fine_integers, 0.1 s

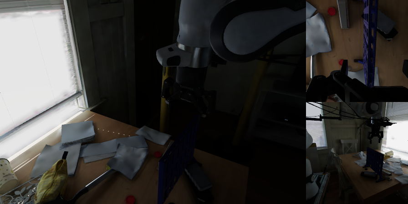R 534 196 311, 3 -1 -100, -98 -18 -3, 88. Camera 286 593 643, 59 -62 -52, -72 -69 2
53397,19571,31077,-24050,20033,-404,8788

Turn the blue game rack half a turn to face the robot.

52940,19751,30751,-24200,19945,25,8840
